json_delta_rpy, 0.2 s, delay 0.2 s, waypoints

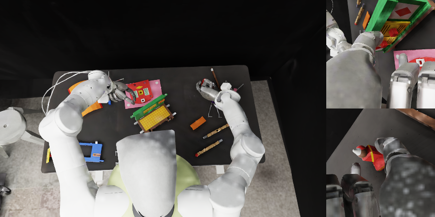R 628 -301 44, 94 -2 -34, -3 -100 -1, 40, tips -44 -68 202, -41 -117 200, -20 -74 103, 1 -77 96, 20 -84 87. L 482 109 132, -61 -58 -54, 64 4 -76, 41, tips -47 69 201, -46 119 201, -20 74 102, 0 76 96, 18 82 86. Camera 58 -20 1217, 33 -2 -94, -3 -100 1

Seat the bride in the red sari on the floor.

{"right": {"position": {"x": 4.0, "y": -0.1, "z": -4.0}, "rotation": {"roll": -0.5, "pitch": 0.1, "yaw": 0.4}, "grip": 0.41, "index": {"index_x": 0.0, "index_y": -0.1, "index_z": 0.0}, "middle": {"middle_x": 0.0, "middle_y": 0.1, "middle_z": 0.1}}, "left": {"position": {"x": 0.2, "y": -0.1, "z": 0.4}, "rotation": {"roll": 0.1, "pitch": 0.0, "yaw": -0.1}, "thumb": {"thumb_x": 0.0, "thumb_y": -0.1, "thumb_z": 0.0}, "index": {"index_x": -0.3, "index_y": 0.7, "index_z": 0.1}}}
